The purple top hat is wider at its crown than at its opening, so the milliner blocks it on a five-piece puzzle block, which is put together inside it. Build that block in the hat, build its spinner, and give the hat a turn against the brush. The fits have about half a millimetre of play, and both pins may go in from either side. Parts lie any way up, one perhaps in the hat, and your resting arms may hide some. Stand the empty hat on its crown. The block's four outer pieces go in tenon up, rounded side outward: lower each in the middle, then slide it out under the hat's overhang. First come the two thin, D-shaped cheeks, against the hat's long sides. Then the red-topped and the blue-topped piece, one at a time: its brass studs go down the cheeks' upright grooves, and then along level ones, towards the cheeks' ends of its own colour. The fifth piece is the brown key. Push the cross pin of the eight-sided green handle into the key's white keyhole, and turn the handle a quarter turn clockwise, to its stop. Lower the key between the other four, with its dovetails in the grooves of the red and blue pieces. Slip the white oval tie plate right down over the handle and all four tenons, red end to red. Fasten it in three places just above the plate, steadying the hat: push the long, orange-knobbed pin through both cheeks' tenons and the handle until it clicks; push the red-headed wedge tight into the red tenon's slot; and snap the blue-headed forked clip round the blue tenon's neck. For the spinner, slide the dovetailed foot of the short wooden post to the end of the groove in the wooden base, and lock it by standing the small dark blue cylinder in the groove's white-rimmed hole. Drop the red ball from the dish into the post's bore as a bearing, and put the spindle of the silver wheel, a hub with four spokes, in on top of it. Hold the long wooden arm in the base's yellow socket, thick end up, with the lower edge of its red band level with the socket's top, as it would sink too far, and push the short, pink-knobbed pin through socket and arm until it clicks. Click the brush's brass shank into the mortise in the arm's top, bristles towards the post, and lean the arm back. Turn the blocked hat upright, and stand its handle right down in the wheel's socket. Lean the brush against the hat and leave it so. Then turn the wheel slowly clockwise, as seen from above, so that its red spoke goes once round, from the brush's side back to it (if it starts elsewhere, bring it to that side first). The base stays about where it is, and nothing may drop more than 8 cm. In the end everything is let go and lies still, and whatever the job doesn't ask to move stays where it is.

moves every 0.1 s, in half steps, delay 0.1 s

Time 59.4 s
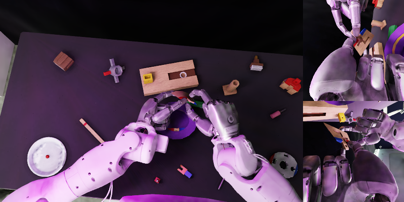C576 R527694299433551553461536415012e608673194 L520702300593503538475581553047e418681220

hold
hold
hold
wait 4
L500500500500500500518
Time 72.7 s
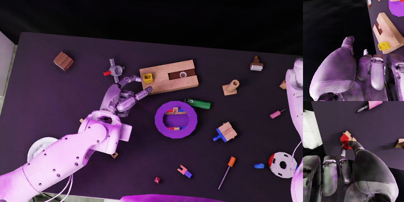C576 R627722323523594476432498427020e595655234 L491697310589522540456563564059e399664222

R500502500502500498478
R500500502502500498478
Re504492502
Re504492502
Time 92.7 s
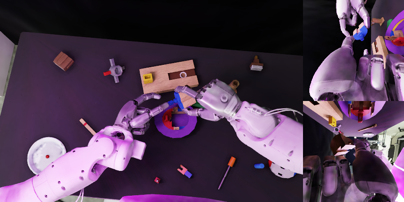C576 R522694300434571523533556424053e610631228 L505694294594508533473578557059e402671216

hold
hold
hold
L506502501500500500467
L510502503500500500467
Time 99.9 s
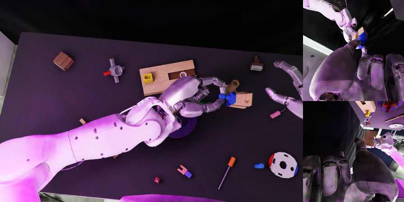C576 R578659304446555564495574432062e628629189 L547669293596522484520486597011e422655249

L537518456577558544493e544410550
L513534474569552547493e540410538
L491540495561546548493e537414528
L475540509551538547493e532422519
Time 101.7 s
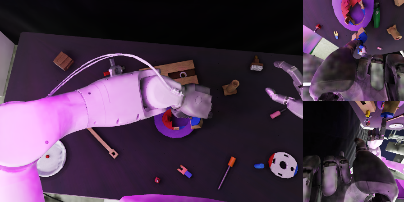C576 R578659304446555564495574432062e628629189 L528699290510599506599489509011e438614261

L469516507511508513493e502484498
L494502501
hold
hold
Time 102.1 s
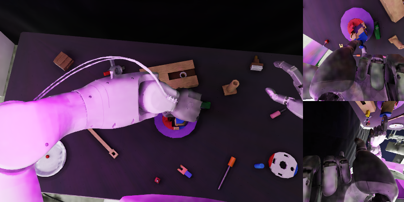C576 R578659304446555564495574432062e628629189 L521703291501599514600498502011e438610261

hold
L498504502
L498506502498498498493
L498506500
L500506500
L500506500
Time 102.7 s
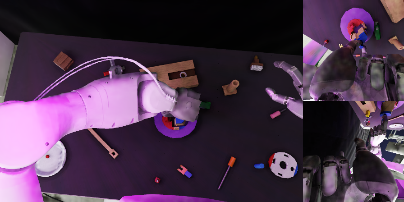C576 R578659304446555564495574432062e628629189 L521704291502599513600498503011e438611261

L500508498
L500508500
L500508500
L500508500e512494501
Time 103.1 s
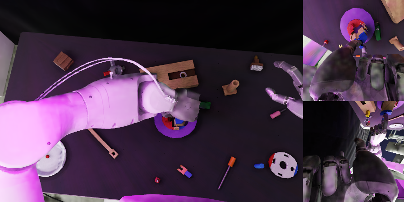C576 R578659304446555564495574432062e628629189 L521705291502599513600498503011e438612261

L500504500e510492501
hold
hold
hold
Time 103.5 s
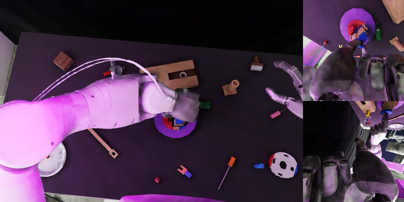C576 R578659304446555564495574432062e628629189 L521706291502599513600498503011e440611261

L500502500
L500504500
L502506500
L502506500
L500506498
L500506500
L500506500
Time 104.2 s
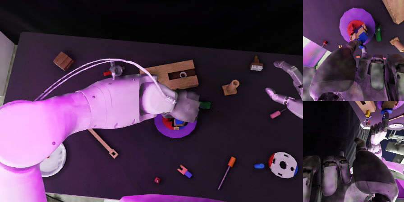C576 R578659304446555564495574432062e628629189 L521707291502599513600498503011e440612261

L500506500
hold
hold
hold
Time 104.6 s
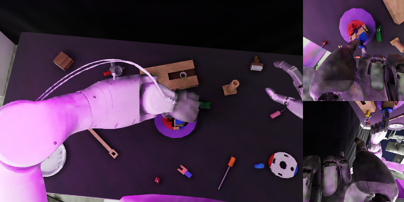C576 R578659304446555564495574432062e628629189 L521708291502599513600498503011e440612261

hold
L500508500
L500516500
L500514498
L500508498
L500506500
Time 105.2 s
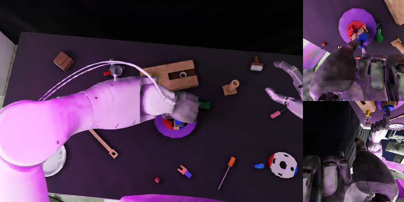C576 R578659304446555564495574432062e628629189 L521711291502599513600498503011e441614262

L500506500
L500514500
L500522500
L500524500
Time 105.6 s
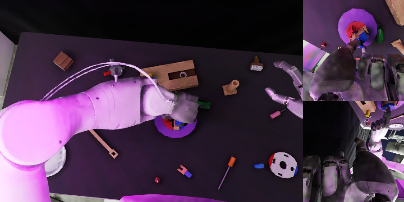C576 R578659304446555564495574432062e628629189 L521713291502599513600498503011e441615262

L500520500
L500512498
L500512498
L500516500
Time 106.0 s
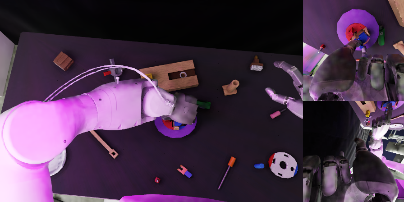C576 R578659304446555564495574432062e628629189 L521717291502599513600498503011e443618262

L500516500
L500508500
L500504500e508494501
L500504500e510494501
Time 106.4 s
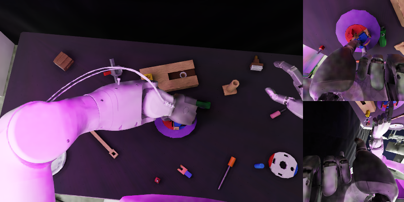C576 R578659304446555564495574432062e628629189 L521719291502599513600498503011e443619262

L500504500
L500504500
L504502500
L506502499
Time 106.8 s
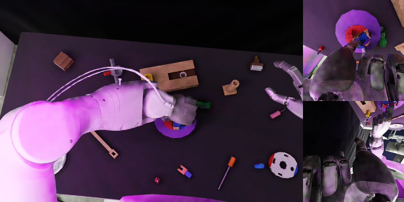C576 R578659304446555564495574432063e628629189 L521720291502599513600498503011e445619263

L508500501
L506500501
L506500499
L508500499
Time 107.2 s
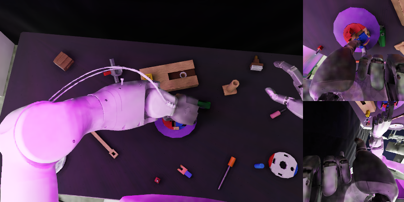C576 R578659304446555564495574432063e628629189 L523720291502599513600498503011e446619263

L508500499
L504502500
L504502500
L506500499
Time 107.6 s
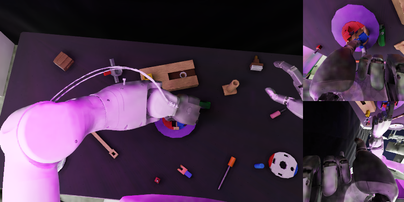C576 R578659304446555564495574432063e628629189 L524720291502599513600498503011e447619263

L508500499
L506500499
L506500499
L506500499
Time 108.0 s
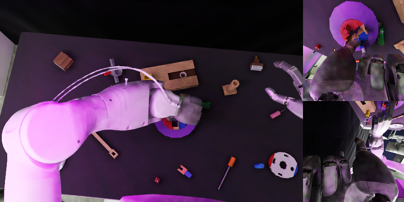C576 R578659304446555564495574432063e628629189 L526720291502599513600498503011e448620263

L506500499
L504502500
hold
hold
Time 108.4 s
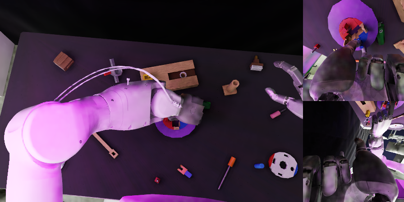C576 R578659304446555564495574432063e628629189 L526720292502599513600498503011e448620263

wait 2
L502500500500500500517
L504500500500500500517
L502500500500500500512
hold
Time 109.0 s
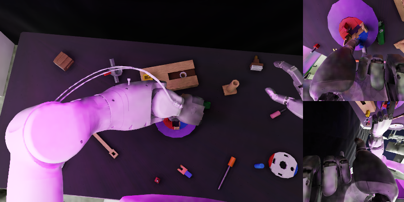C576 R578659304446555564495574432063e628629189 L527720291502599513600498503021e449620263

L500488500
L500476498
L500474500
L500474500
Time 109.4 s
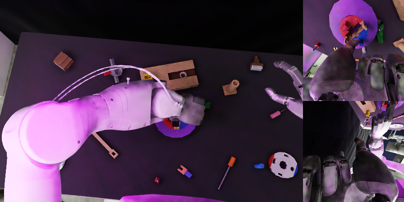C576 R578659304446555564495574432063e628629189 L527717291502599513600498503022e448618263

L500472500
L498472500
L498472498
L500472498
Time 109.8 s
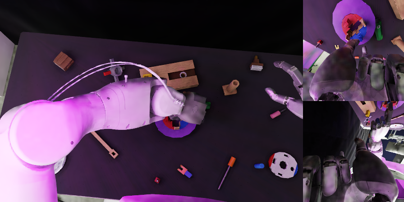C576 R578659304446555564495574432063e628629189 L527711291502599513600498503022e446614262

L500484500
L500496502
hold
hold
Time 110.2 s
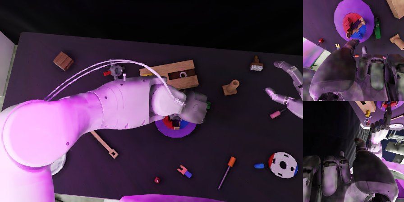C576 R578659304446555564495574432063e628629189 L527709291502599513600498503022e443613262

hold
L492494505498496496500e486502500
L478480518495486489500e451510497
L457464533492476479500e414518489
L440456543489470475500e397522481
L438458543491470477500e407522476
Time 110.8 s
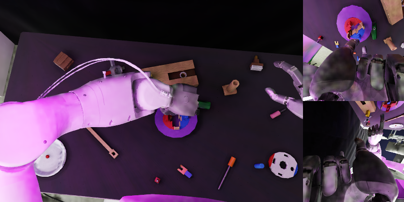C576 R578659304446555564495574432063e628629189 L519702296514599508597485519022e432615260

L455472531496480484500e438514481
L481490514499492494500e475506491
L496498502
hold
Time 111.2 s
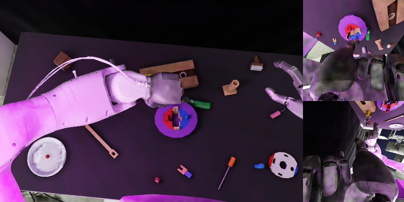C576 R578659304446555564495574432063e628629189 L513699300519598508594479527022e422618257

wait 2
R497518506492500501500e499502510
R484566522475504507500e494510537
R463626534453506515500e485524568
R441678533437506517500e473542589
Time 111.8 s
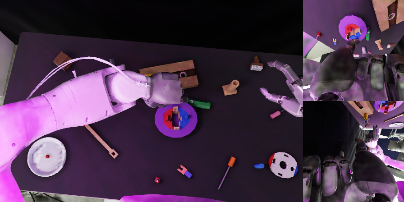C576 R576670307445561557490563423063e626631194 L513699300519598508594479527022e422618257

R421706517429506518500e462558595
R407712492428506518500e451568588
R402694470433506513500e447568572
R413654461447502510500e451560552
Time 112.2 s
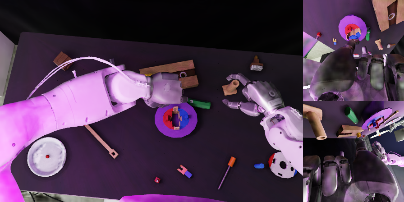C576 R559712309438575525480515403063e619642212 L513699300519598508594479527022e422618257

R444592470466500506500e467538530
R477534488488500503500e487514511
R496506498
hold
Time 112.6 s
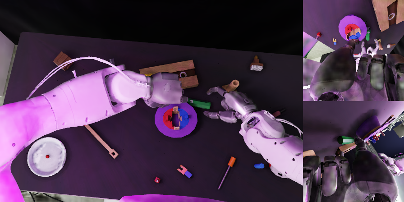C576 R550729304435576510479495402063e613649218 L513699300519598508594479527022e422618257

hold
hold
R498506500500502498476
R496512500500502498476
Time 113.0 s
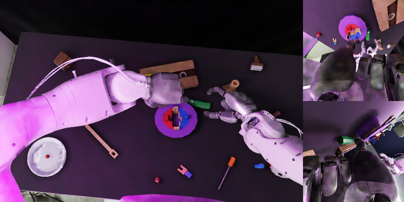C576 R550729304436576510479495402057e613649218 L513699300519598508594479527022e422618257

R494514501500500498490
R496514500
R496516500
R494518501
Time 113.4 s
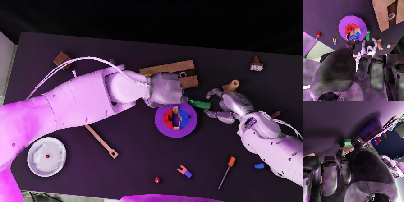C576 R549732304436576511478495403039e611651219 L513699300519598508594479527022e422618257

R494514501
R494510501
R496506500
R498504500
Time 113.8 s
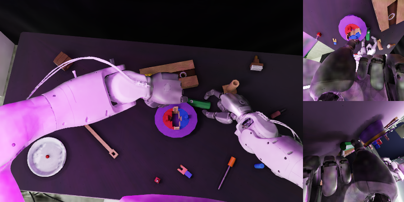C576 R548734304437577510478495403039e610652220 L513699300519598508594479527022e422618257

R500502500500500500460
R498500498500500500460
R498500500500500500480
R502500500500500500480
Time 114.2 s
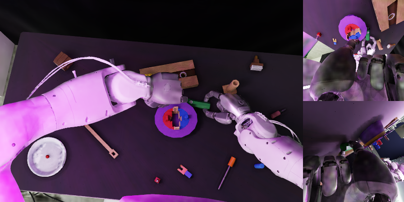C576 R548735304436577510478495403023e610652220 L513699300519598508594479527022e422618257

R500500500500500500480
R500492500
R500484500
R502478500
R500474500
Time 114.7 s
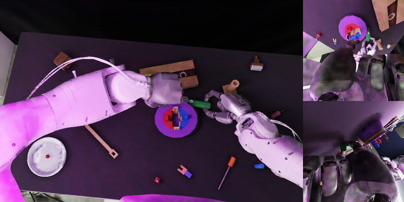C576 R548733304436576510478495403023e611651220 L513699300519598508594479527022e422618257

R502472502
R502472502
R502472500
R500478500
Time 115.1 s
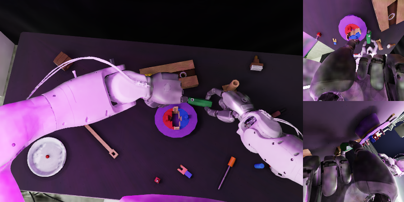C576 R548727304436576510478495403023e613648219 L513699300519598508594479527022e422618257

R500490500
hold
hold
hold
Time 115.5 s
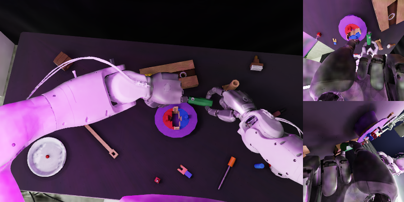C576 R548725304436576510478495403023e614647218 L513699300519598508594479527022e422618257

L501496512497490494500e494508499
L499488548492466479500e481526494
L479482599486434461500e466548486
L435486640481406452500e453564477
L371504665475386450500e444570466
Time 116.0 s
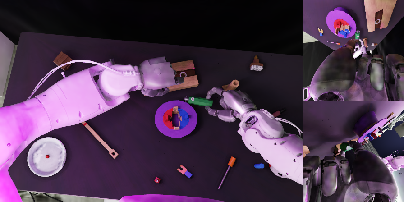C576 R548725304436577510478495403023e614647218 L510695315536593511571465560022e417625255

L306530660469376453500e443568456
L258552629468376461500e444560450
L249564581471390471500e450546451
L285562539478414478500e461532458
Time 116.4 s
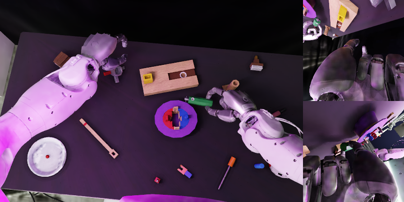C576 R548725304436577510478495403023e614647218 L461704347545583534474476594022e405638246

L365540513485448488500e477518474
L448516502494480497500e491506489
L492504501
hold
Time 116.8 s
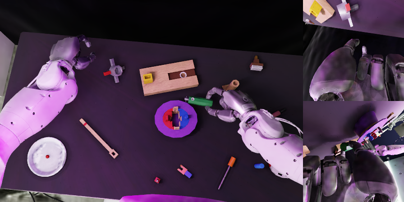C576 R548725304436577510478495403023e614647218 L444709348541583538453484587022e401642241

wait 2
L434536499493476495500e495516489
L305602479480428486500e487542469
L276618456477420488500e484544464
L386562468487462495500e492520481
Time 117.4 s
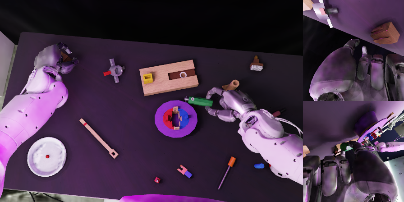C576 R548725304436577510478495403023e614647218 L413725344530585543422496563022e400646238

L479512492498492498500
hold
hold
hold
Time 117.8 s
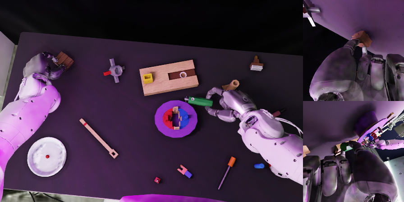C576 R548725304436577510478495403023e614647218 L411727343530585543420497560022e399648236

hold
L500500502500500500540
L498500502500500500540
L500500500500502500534
L500500500500502500517
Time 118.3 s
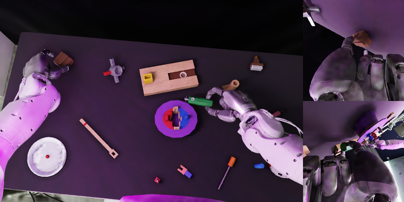C576 R548725304436577510478495403023e614647218 L411726343530585543421497561067e399648236

L500500500500500500508
hold
L502512502
L503524506
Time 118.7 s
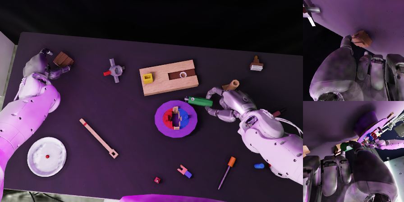C576 R548725304436577510478495403023e614647218 L411727343530585543420497561074e400648236

L504518504
L504514504
L502516504
L504514504
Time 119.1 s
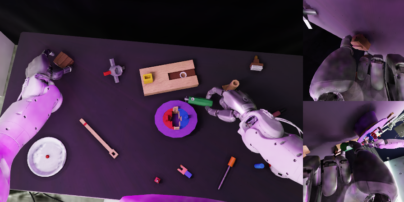C576 R548725304436577510478495403023e614647218 L411731344530585543420497561074e402651238

L504510502
L502508502
L500506502
L502502500500500500460
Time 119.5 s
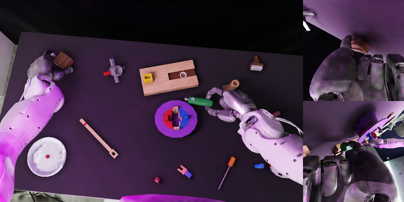C576 R548725304436577510478495403023e614647218 L411733344530585543420497561074e404652238

L502500500500500500460
L500500500500500500460
L498500500500500500460
L500500500500500500460
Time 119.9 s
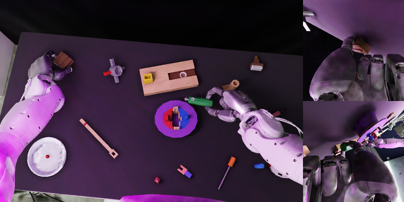C576 R548725304436577510478495403023e614647218 L412733344530585543420497560059e404652238

L502492500
L500484500
L496476500
L498474500
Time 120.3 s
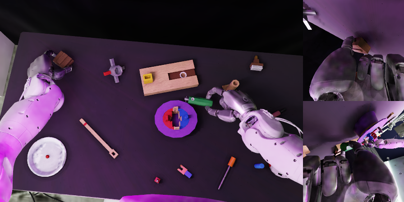C576 R548725304436577510478495403023e614647218 L412730344530585543421497561059e402650238

L498472500e488474501
L498472500e488474501
L498468502
L498478500
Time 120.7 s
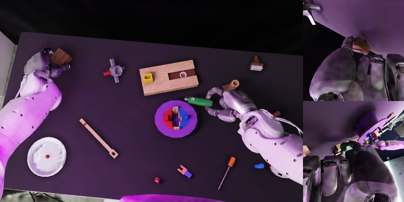C576 R548725304436577510478495403023e614647218 L412725344530585543420497561059e400647238

L498492500
hold
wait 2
R498488500502502498490e504492500
R492458499502504496490e512470497
